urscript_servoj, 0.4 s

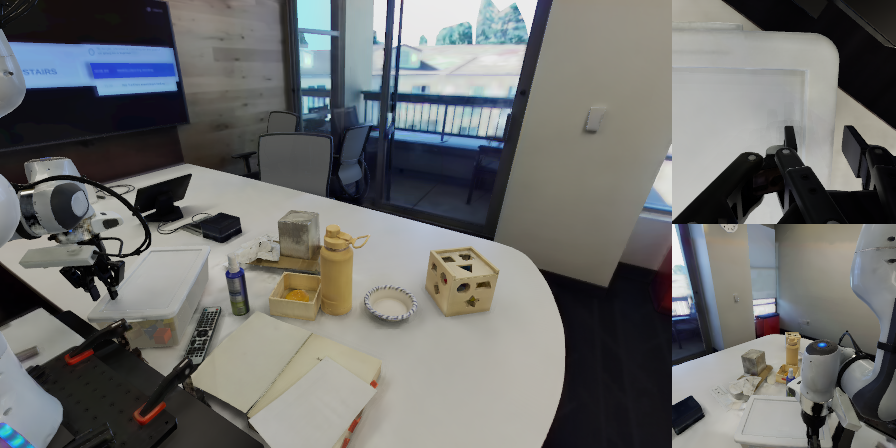R joints 51 24 -4 -151 -3 175 15, 277 296 132, 1 -3 -100, -55 83 -3, 40. Camera -8 -532 643, 78 45 -44, 49 -87 -1
servoj([0.8973, 0.4161, -0.0733, -2.6439, -0.0446, 3.0611, 0.2603])
rq_move(140)

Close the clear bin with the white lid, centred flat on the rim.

servoj([0.8949, 0.2636, -0.0816, -2.6946, -0.0529, 2.9607, 0.2509])
rq_move(126)
